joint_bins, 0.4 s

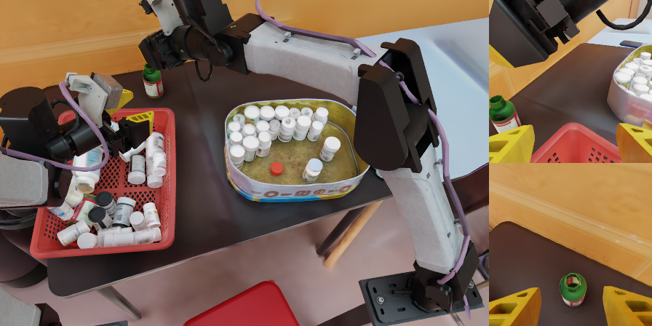R joints 40 135 118 -14 0 0, 512 113 173, 66 54 -52, 63 -77 0, 44. L joints -4 98 30 55 49 11, 375 159 149, 59 -79 -15, -80 -60 -2, 57. Camera -59 78 640, 50 -16 -85, -17 -98 8

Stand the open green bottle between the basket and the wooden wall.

done
